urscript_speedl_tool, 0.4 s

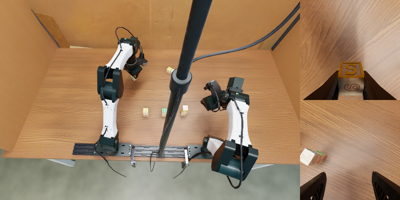R 292 771 427, -26 83 50, 89 1 46, 60. L -107 811 620, 3 100 1, 67 -1 -74, 29. Camera 930, -1 87 49, 100 1 0

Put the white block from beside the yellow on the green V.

speedl(in_tool([0.000, 0.000, 0.000, 0.00, 0.00, 0.00]), a=5) # right
rq_move(99) # right
speedl(in_tool([-0.139, 0.210, -0.049, 0.04, -0.11, -0.87]), a=5) # left
rq_move(255) # left
